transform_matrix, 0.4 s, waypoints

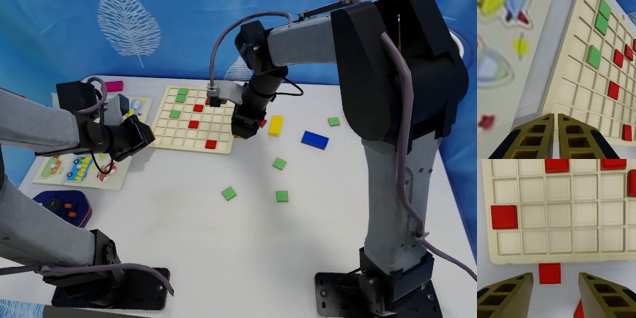R 363 13 32, 5 38 -93, 99 -12 0, 42. L 328 232 20, 58 -33 -74, 20 -83 52, 2. Camera -79 -21 555, 55 5 -84, 4 -100 -4
right matrix: 0.114 0.992 0.047 0.363 0.919 -0.123 0.376 0.013 0.378 0.000 -0.926 0.032; gripper: 0.042
left matrix: 0.788 0.197 0.583 0.328 0.452 -0.829 -0.331 0.232 0.418 0.524 -0.742 0.020; gripper: 0.002

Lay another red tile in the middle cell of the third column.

right matrix: 0.102 0.994 0.026 0.356 0.912 -0.104 0.396 0.011 0.396 -0.017 -0.918 0.022
left matrix: 0.794 0.208 0.571 0.325 0.452 -0.831 -0.324 0.233 0.407 0.516 -0.754 0.017
